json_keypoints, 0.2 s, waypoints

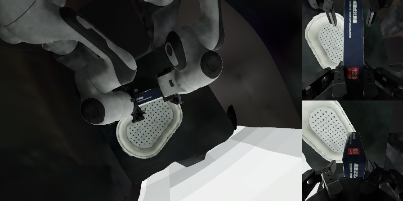R 420 -63 221, 3 34 -94, -99 10 0, 72. L 427 41 223, -3 -34 -94, -99 11 0, 32. Camera 485 -47 1252, -5 2 -100, 45 89 0
{"right": {"points": [415.5, -104.7, 333.5, 465.5, -68.2, 220.8, 373.7, -58.6, 221.0]}, "left": {"points": [431.3, 82.2, 335.7, 401.4, 44.1, 222.9, 452.8, 38.6, 223.0]}}

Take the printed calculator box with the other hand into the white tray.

{"right": {"points": [414.0, -103.3, 329.4, 443.1, -65.6, 216.3, 392.0, -60.2, 216.6]}, "left": {"points": [430.6, 82.5, 335.6, 416.9, 42.8, 222.8, 437.0, 40.6, 222.9]}}
